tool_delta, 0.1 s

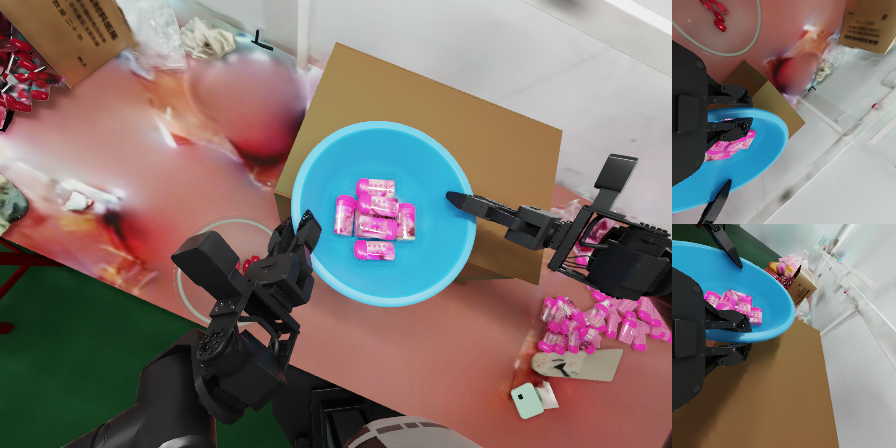R 294 491 164, -54 64 54, 82 55 16, 17. L 10 485 113, 23 56 79, 81 -56 16, 18. Camera 910, 13 97 21, 99 -14 0

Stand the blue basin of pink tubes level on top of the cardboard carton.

R509506501500500501483 L503506511500500500482
